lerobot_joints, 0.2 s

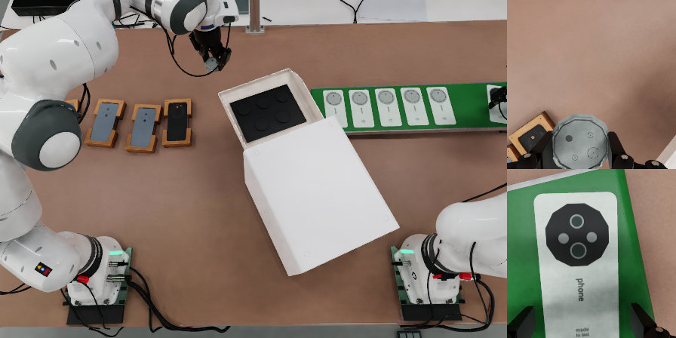R joints -28 32 -8 -107 3 140 -25, 516 -904 62, -1 -4 -100, -20 -98 4, 89. L joints -32 27 -4 -84 4 112 -3, 581 141 260, 2 1 -100, -54 -84 -2, 53. Camera -76 3 1047, 35 2 -94, -1 -100 -2
{"right_j1.pos": -28.0, "right_j2.pos": 32.2, "right_j3.pos": -8.0, "right_j4.pos": -107.4, "right_j5.pos": 2.7, "right_j6.pos": 140.1, "right_j7.pos": -25.3, "right_grip.pos": 100, "left_j1.pos": -32.2, "left_j2.pos": 27.3, "left_j3.pos": -3.8, "left_j4.pos": -83.5, "left_j5.pos": 3.6, "left_j6.pos": 111.6, "left_j7.pos": -3.3, "left_grip.pos": 59}

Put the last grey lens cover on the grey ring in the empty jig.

{"right_j1.pos": -29.8, "right_j2.pos": 33.7, "right_j3.pos": -6.3, "right_j4.pos": -105.3, "right_j5.pos": 4.7, "right_j6.pos": 138.9, "right_j7.pos": -28.1, "right_grip.pos": 100, "left_j1.pos": -30.2, "left_j2.pos": 20.6, "left_j3.pos": -0.8, "left_j4.pos": -103.5, "left_j5.pos": 1.7, "left_j6.pos": 126.0, "left_j7.pos": -12.3, "left_grip.pos": 47}
